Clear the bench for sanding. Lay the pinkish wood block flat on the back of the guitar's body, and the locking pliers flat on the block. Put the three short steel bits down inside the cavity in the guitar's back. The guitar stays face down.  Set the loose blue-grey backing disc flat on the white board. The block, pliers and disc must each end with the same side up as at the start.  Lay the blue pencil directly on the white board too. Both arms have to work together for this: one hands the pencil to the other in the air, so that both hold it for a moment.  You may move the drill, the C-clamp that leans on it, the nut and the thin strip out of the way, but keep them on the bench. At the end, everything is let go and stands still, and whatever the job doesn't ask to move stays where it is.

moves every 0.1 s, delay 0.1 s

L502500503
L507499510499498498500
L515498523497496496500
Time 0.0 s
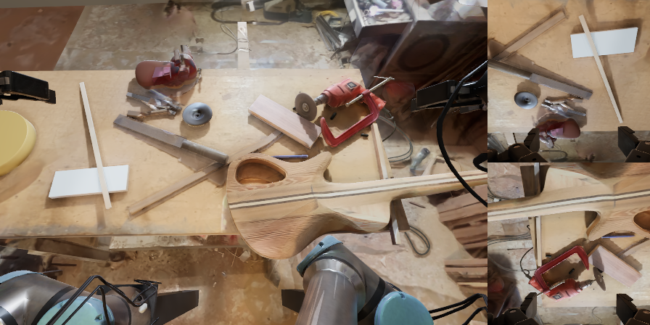C564 R590591325498589545400498501088 L406587324500587549400502498087

L526498539495492494500
L539499555492489492500
L552504571490486490500
L565510585488483489500
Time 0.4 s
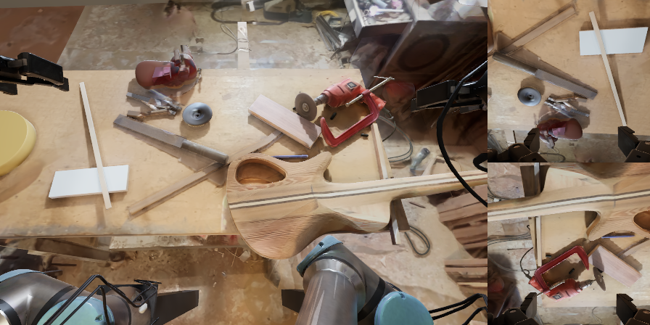C564 R590591325498589545400498501088 L415586336502590544401508489087

L578520597486480488500
L564519578489484491500
L573529584488482491500
L583542589487480492500
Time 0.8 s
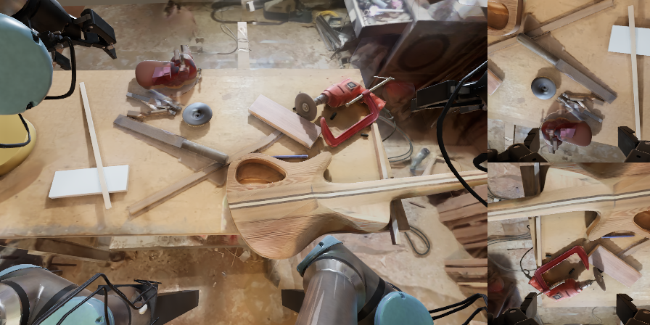C564 R590591325498589545400498501088 L429590354504593536404514475087

L568536572490484494500
L581551579488481493500
L591566583487479494500
L575556566489483495500
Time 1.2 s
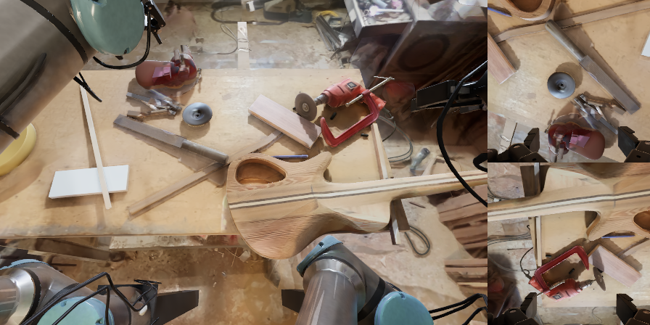C564 R590591325498589545400498501088 L447601374505596527410516459087

L586573570488480496500
L593588569487478496500
L576573554489482497500
L583588553488480498500
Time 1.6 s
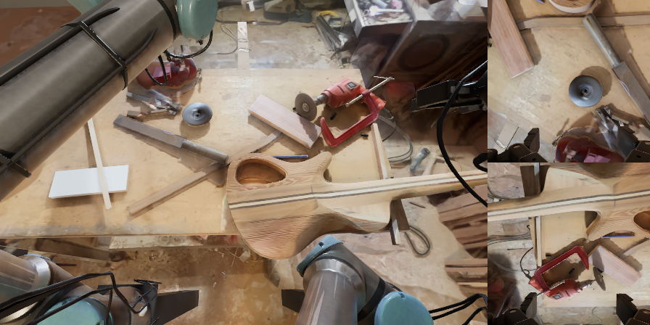C564 R590591325498589545400498501088 L468618391504598518419514443087

L586600549488479499500
L569581537490484499500
L572592534490482500500
L571597529490482501500
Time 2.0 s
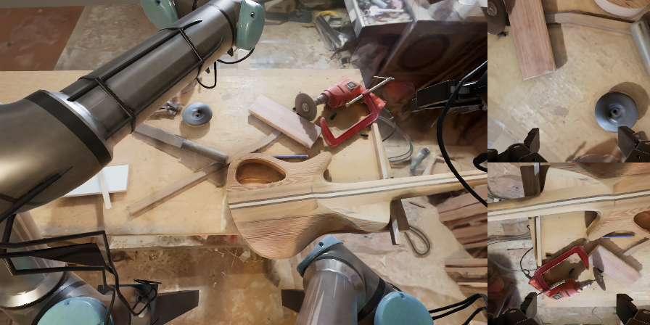C564 R590591325498589545400498501088 L488642402503600508430508429087

L570601525490482501500
L566599520491483502500
L555587514492486502500
L541567509494489502500
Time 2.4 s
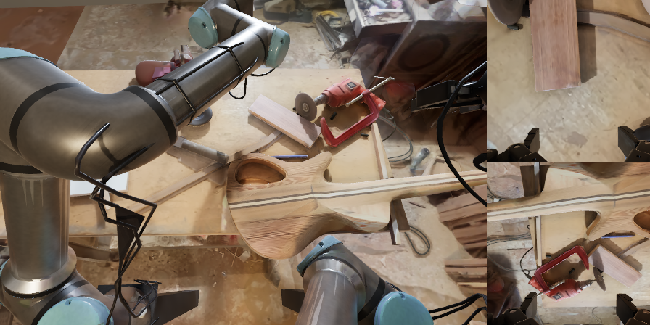C564 R590591325498589545400498501088 L503664407501600501440501420087

L526544505496493501500
L515526503498496501500
L508514501
L504507501
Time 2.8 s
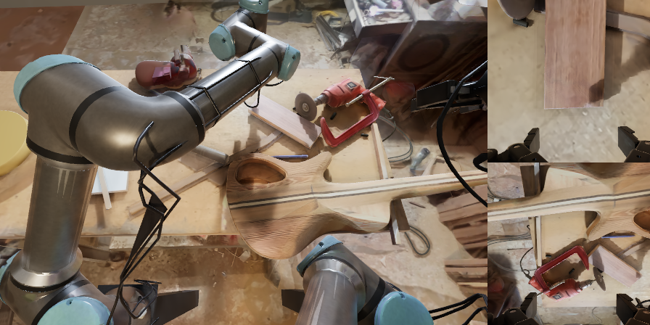C564 R590591325498589545400498501088 L508673408500600498444499417087

L502504501
L501502501
hold
hold
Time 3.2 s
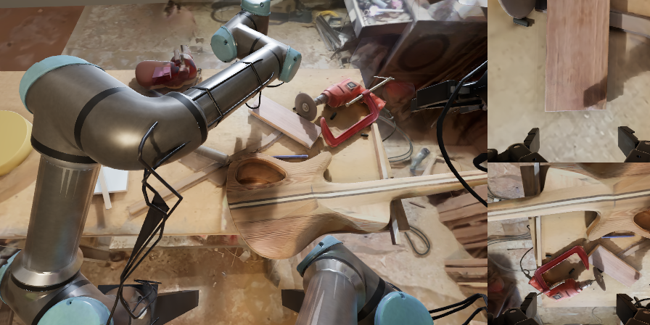C564 R590591325498589545400498501088 L508673408500600498444499417087

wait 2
R501504503499498500500
R503514512497494499500
R506531527493487497500
R506553543489478495500
R501578559484470493500
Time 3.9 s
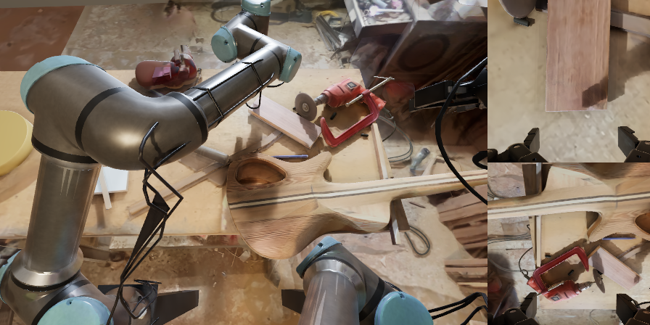C564 R591597330496591541400500491088 L508673409500600498444499417087

R492603570481462491500
R490587557484469493500
R478603559483465492500
R465616557482462491500
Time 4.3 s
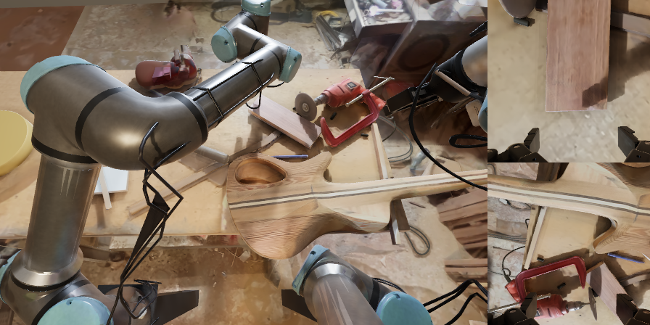C564 R589619345493596526407503464088 L508673409500600498444499417087

R469595544486469493500
R458609542485466492500
R451615535485464491500
R459592525488472493500
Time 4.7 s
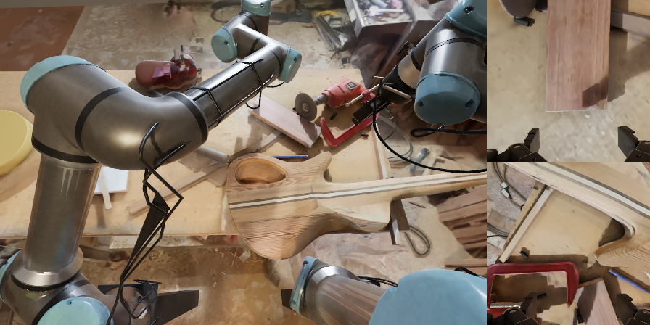C564 R582641355494599513419502442088 L508673409500600498444499417087

R456594519488471493500
R458585512489474493500
R465571508491479494500
R474551504494485496500
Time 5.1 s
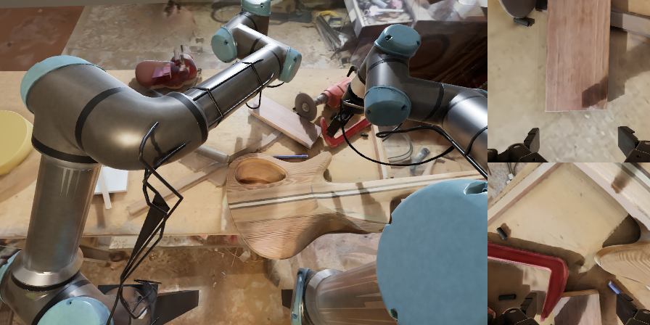C564 R571665360499600501436500423088 L508673408500600498444499417087

R484532502496491498500
R491517500498495499500
R496509500
R498505500
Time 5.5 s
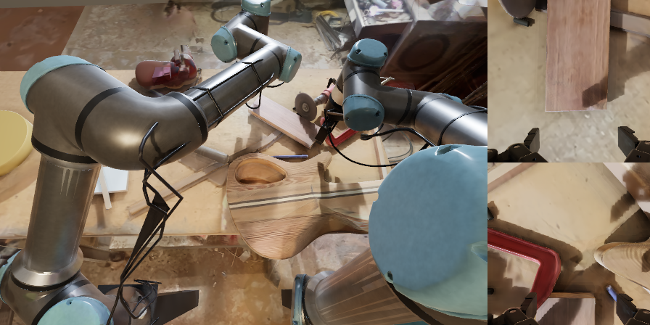C564 R568670360500600499441499419088 L508673408500600498444499417087

R499503500
hold
hold
hold
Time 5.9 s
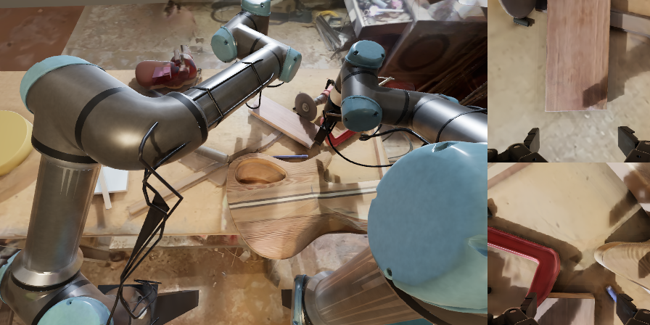C564 R567671360500600499441499419088 L508673408500600498444499417087

hold
hold
R500499500500500500460 L500500500500500500460
R500499500500500500460 L500500500500500500460
R500499500500500500460 L500500500500500500460
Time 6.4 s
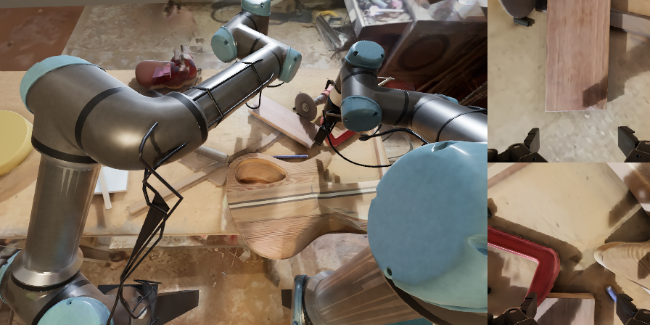C564 R567671360500600499441499419087 L508673408500600498444499417087

hold
R500499500500500500460 L500500500500500500460
R500499500500500500462 L500500500500500500473
R500499500500500500473 L500500500500500500487
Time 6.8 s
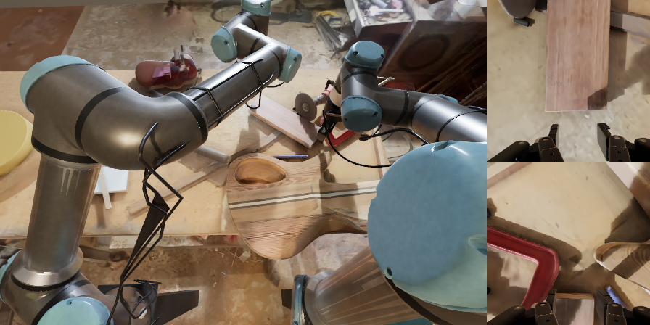C564 R567671360500600499441499419047 L508673408500600498444499417047

R500499500500500500473 L500500500500500500488
R500499501500500500486 L500500500500500500493
hold
hold
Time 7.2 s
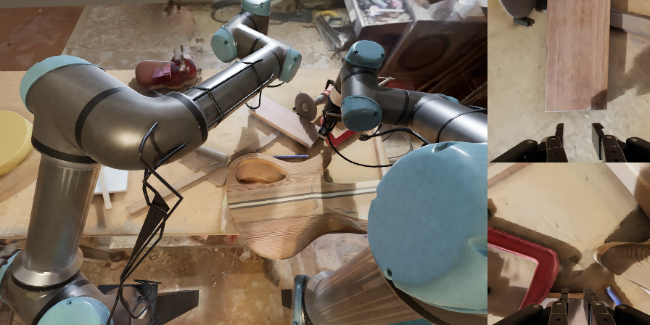C564 R567671360500600499441499419021 L508673408500600498444499417035

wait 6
R500507499 L500504500
R499513498 L501508500
R499518498 L501513499
R499522497 L501516499
R499523498 L500521499
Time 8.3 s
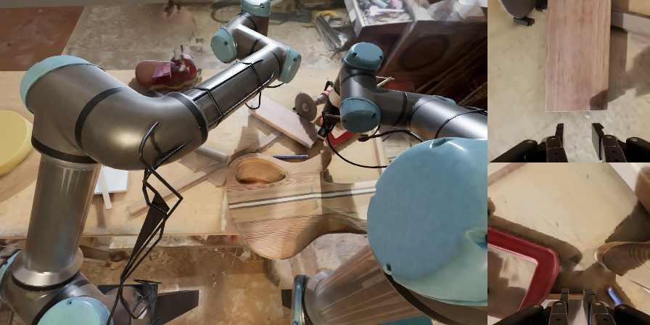C564 R567674360500600499441499419020 L508674409500600499444499417035

R499523498 L500524499
R499522499 L500525499
R500521499 L500526499
R500521499 L500527499
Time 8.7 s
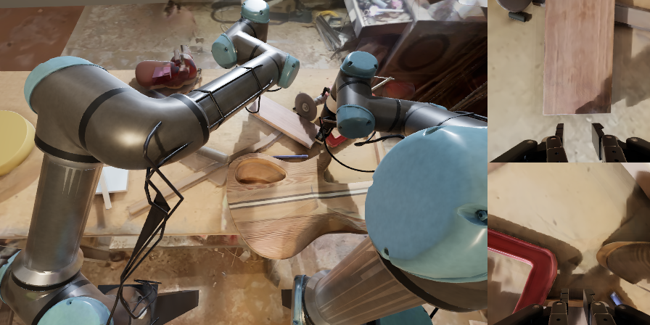C564 R567679360500600499441499419020 L508679408500600499444499417035

R500520499 L500526499
R498516501 L502521497
R496512503 L505516496
R494508504 L506511495
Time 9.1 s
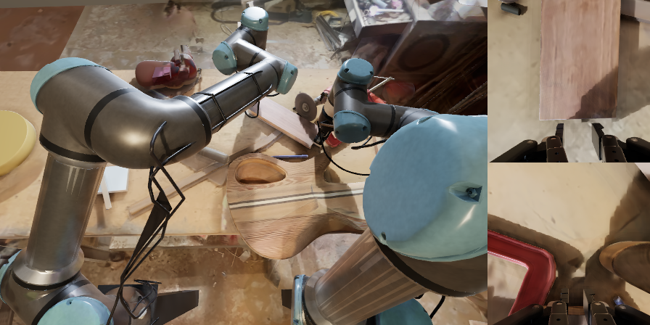C564 R567683360500600499441499419020 L509684408500600499444499417035

R493504505 L507508494
R495502504 L506506495
R496500504 L504505496
R492499501 L499503495
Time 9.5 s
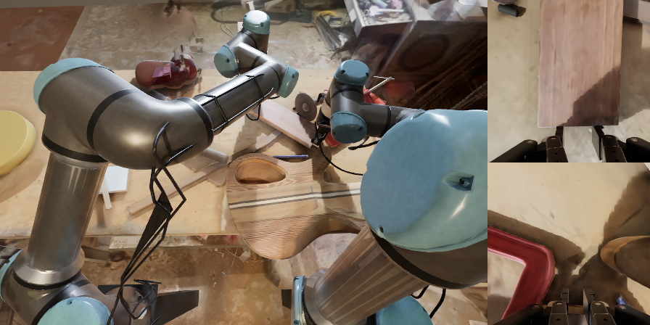C564 R566685360500600498441499419020 L509685407500600499445499417035

R487499498 L494502493
R482498496 L489501491
R500500500500500500500 L500500500
L500500500
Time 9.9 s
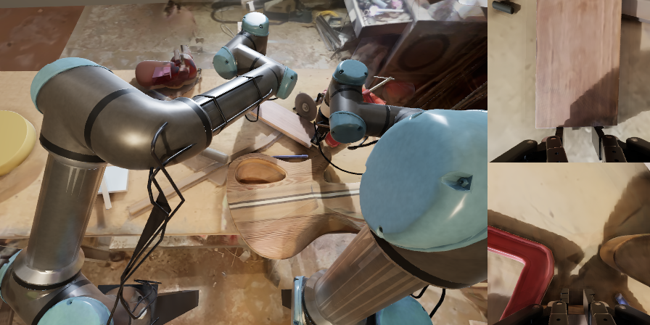C564 R565685360501600498441499419020 L508685406500600499445499417035

R504499501 L503500502
R505500500 L502501503
R504499500 L501503501
R503499500 L500503501
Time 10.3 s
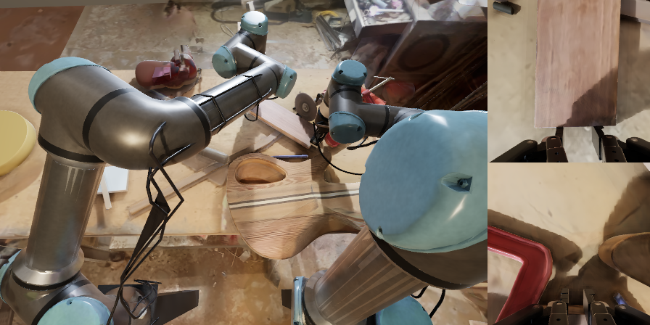C564 R565685360501600498441499419020 L508685407500600499444499417035

R502500500 L500502501
L500502501
L500502501
hold
hold
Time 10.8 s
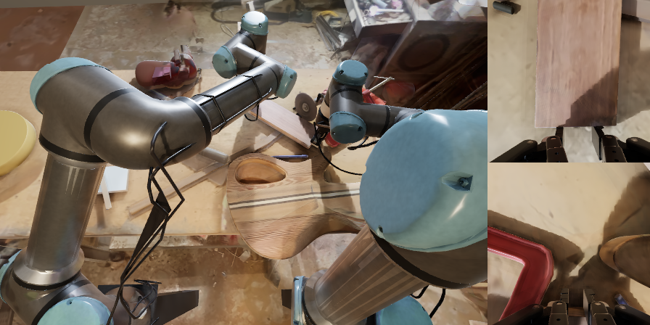C564 R566685360501600498441499419020 L508685407500600498444499417035

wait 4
R499499500 L501500499
R498499501
R498499502501501501500 L502500498
R497499502 L503500497
R497499502 L503500498
R498500502 L502500498
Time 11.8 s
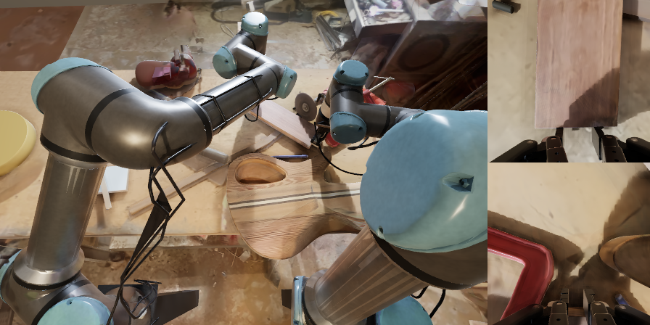C564 R566684361500600499441499420020 L508686407500600498444499417035

R498500501 L502499499
L501499499
L501499499
L501499499
L502499499
L502499499
L502499499
R497500500 L501497498
R495500501 L500495497
R491499500 L497494496
R488498499 L494493495
R485496498 L491493494
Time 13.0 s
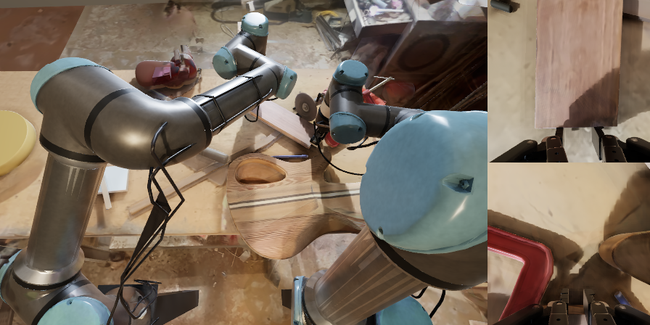C564 R565684360500600499440499420020 L507686406500600498445498417035

R483495497 L489493494
R486490498 L492489495
R489487498 L495485496
R493479499 L499478497
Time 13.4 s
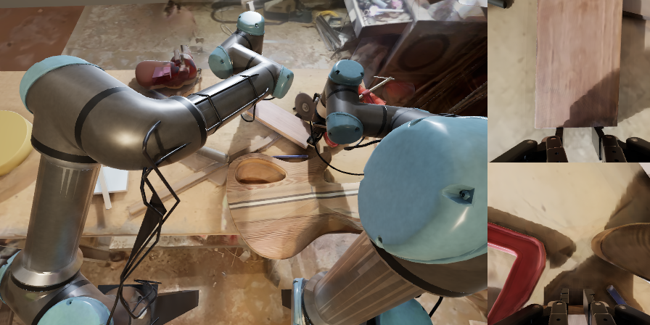C564 R562683359500600499440499420020 L504683405500600499445498417035

R495473501 L501471497
R496466502 L502465498
R497462502 L503460499
R497461502 L503459499
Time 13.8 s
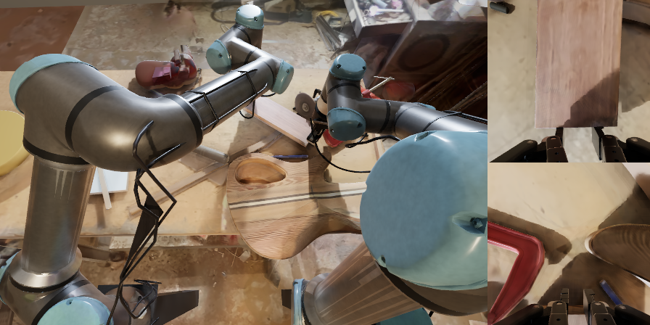C564 R561676359500600498440499420020 L504677405499600498445498417035

R497462502 L503460499
R497471502 L503469499
R497480502 L503478499
R497488502 L503486499
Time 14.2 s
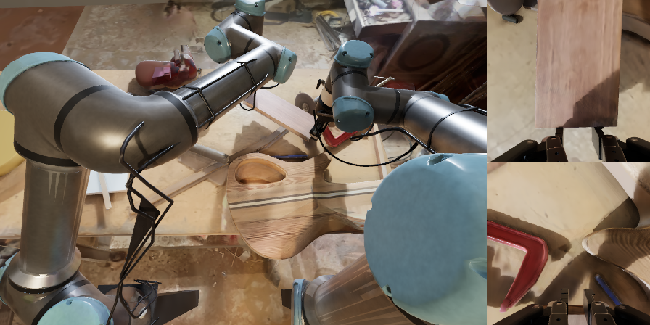C564 R561669359500600498440499420020 L504670405499600498445498417035

R497493502 L503492499
R497496502 L503494499
R497497502 L504496499
R497498502 L504496499
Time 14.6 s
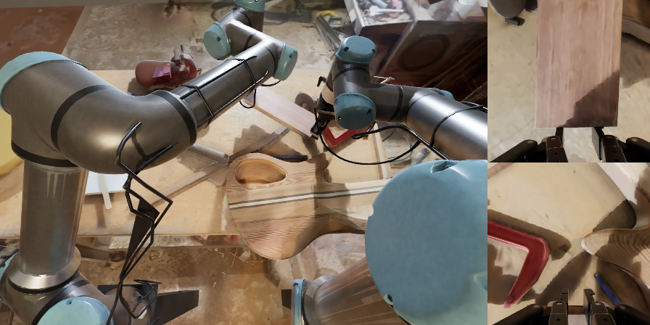C564 R561668359500600499440499420020 L504668405499600498445498417035

R497498502 L504496499
R498498499500499500500 L502497493
R500498495500497500500 L501498487500499499500
R501498492500496500500 L500499481500497499500
R502499489500495500500 L500501476500496499500
R503499488501495500500 L500501474500495499500
R503499487501494500500 L500501474500495499500
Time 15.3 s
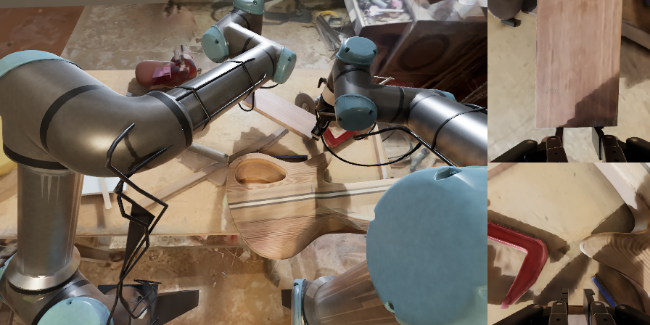C564 R562667357501600498443499418020 L503669401500600499447499415035

R502499490501495500500 L500501478500496499500
R502499490501495500500 L500500478500496499500
R502499490500495500500 L500499477500496499500
R502500489500495500500 L500499476500496499500
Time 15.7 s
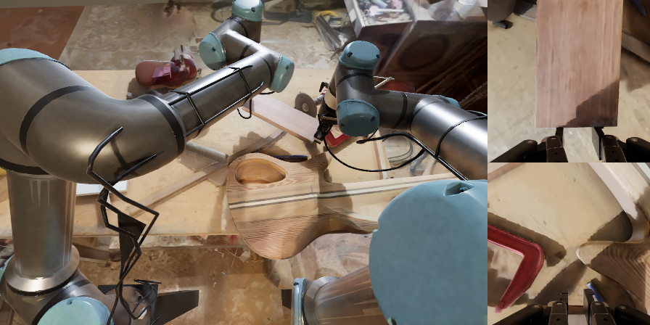C564 R562667354501600499446499416020 L502669396500600499450499413035

R502500488500495500500 L500498475500495499500
R502500488500495500500 L500498474500495499500
R502499488501494500500 L500498474500495499500
R502499490501495500500 L501498478500496499500
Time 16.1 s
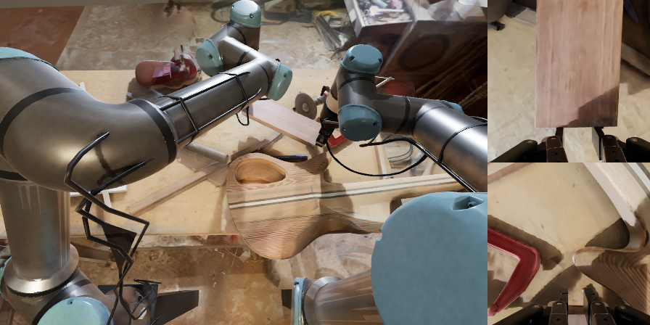C564 R563667351501600499450499413020 L501669390500600499455499411035

R502499490501495501500 L501498478500496499500
R502500490500495501500 L501498477500496499500
R501500489500495501500 L500498476500496499500
R501500488500495500500 L500498475500495499500
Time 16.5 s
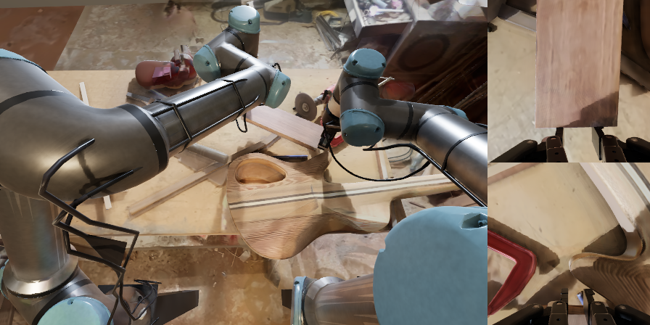C564 R564667348501600499453500412020 L501669385500600499457499410035

R501500488500495500500 L500499474500495499500
R501500487500495500500 L500499474500495499500
R501500490500495500500 L501498478500496499500
R501500490500495500500 L501498478500496499500
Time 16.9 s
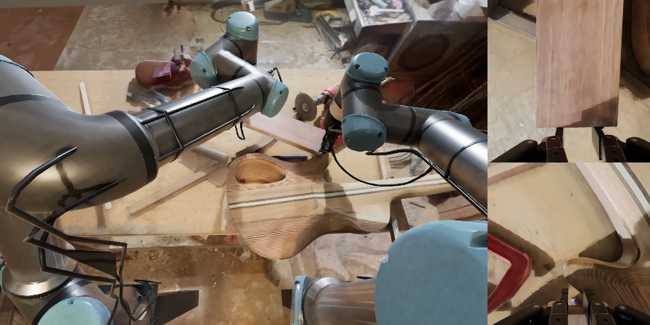C564 R565667345501600499457500410020 L500670379500600499462499408035

R501500490501495500500 L501498477500496499500
R501500489501495500500 L501498476500496499500
R501500488501495500500 L501498475500495499500
R501500488500494500500 L501499474500495499500
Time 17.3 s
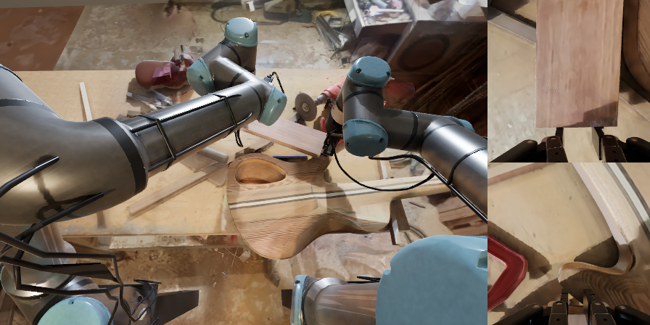C564 R565667343502600499460500408020 L499670375501600499465499406035

R501500488500494501500 L501499474500495499500
R501500490500495501500 L501499478500496499500
R501500490500495501500 L501498478500496499500
R500500490500495501500 L501498478500496499500
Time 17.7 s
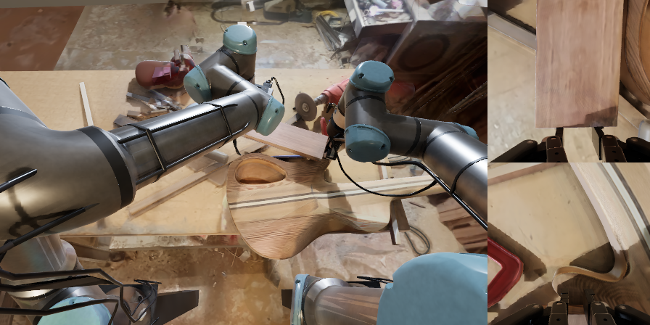C564 R566667340502600500465500406020 L499670368501600499469499405035

R500500489500495500500 L501498476501496499500
R500500488500495500500 L501498475501495499500
R500500488500495500500 L501499474501495499500
R501500488500495500500 L501499474500495499500
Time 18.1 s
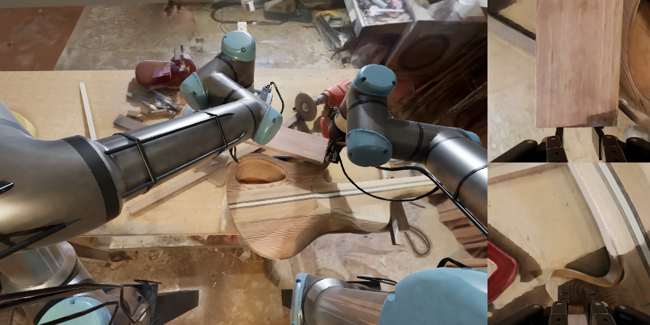C564 R567667337502600500468500405020 L498670364501600499473500404035

R500500490500495500500 L502499479500496499500
R500501490500495501500 L502499479500496499500
R500501490500495501500 L502498478500496499500
R500501489500495501500 L502498477500496499500
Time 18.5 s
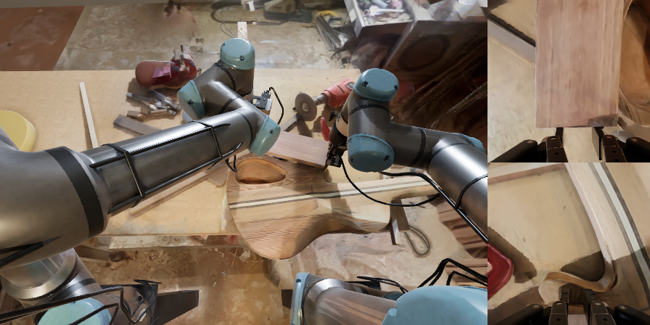C564 R567667334502600500472500404020 L498670358501600499477500403035

R500501489500495501500 L501498475500495499500
R500500488500495500500 L501499475500495499500
R500500488500494500500 L501499474500495499500
R499500490500495500500 L502499478500496499500
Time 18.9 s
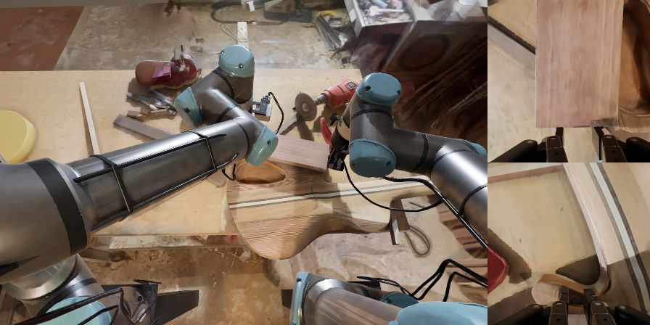C564 R568667332502600500475500403020 L497670353501600499481500402035

R500501490500495500500 L502499478501496499500
R500501490500495500500 L502499478501496499500
R499501489500495501500 L502499477501496499500
R499501488500495501500 L502499476500495499500
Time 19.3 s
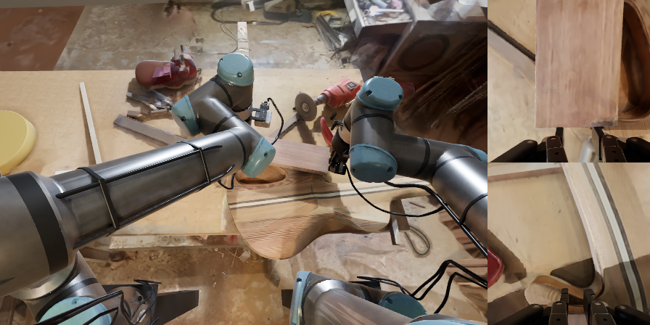C564 R568667329503600500480500402020 L497670347501600500485500401035

R499501488500495501500 L502499476500495499500
R499501488500495501500 L502499475500495499500
R499501490500495500500 L502499479500496499500
R499501490500495500500 L502499479500496498500
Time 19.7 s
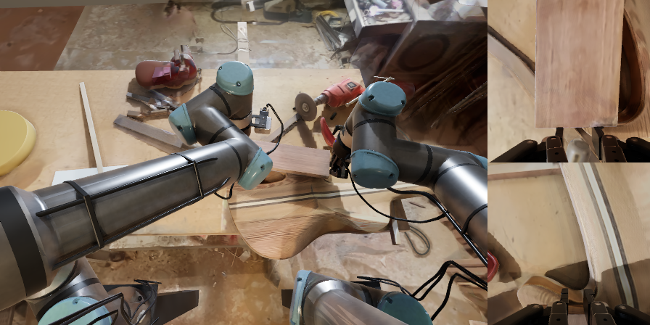C564 R569667327502600500483501401020 L496671342501600500488500401035

R499501489500495500500 L502499478500496498500
R499502489500495500500 L503499477501496498500
R499502488500495500500 L503499476501495499500
R499502488500495501500 L503499475501495499500
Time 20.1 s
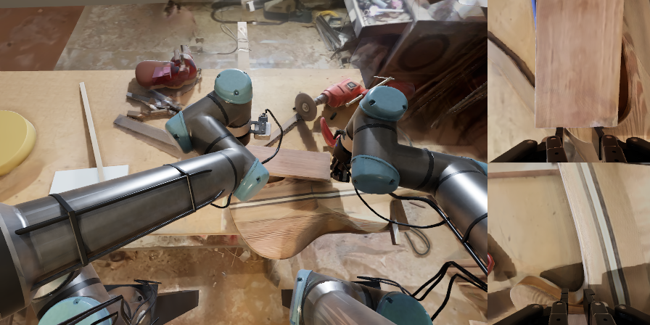C564 R569668324503600500487501401020 L496671337501600500492500400035

R499502488500494501500 L503499475501495499500
R499501490500495501500 L503498479500496499500
R498501490500495501500 L502499479500496499500
R498501489500495501500 L502499479500496499500
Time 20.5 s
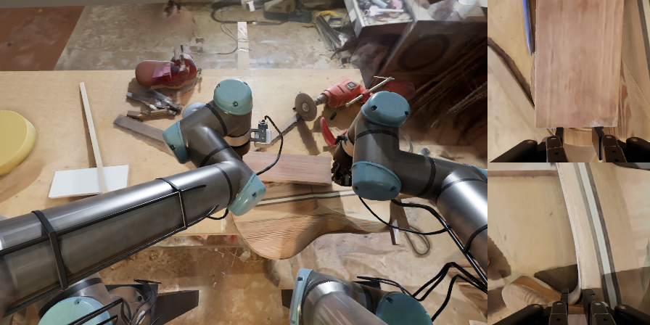C564 R569668322503600501491501400020 L496671331501600500496500400035

R498502489500495501500 L502499478500496498500
R498502488500495500500 L503499476500495498500
R498502488500495500500 L503499476500495498500
R498502487500495500500 L503500475501495499500
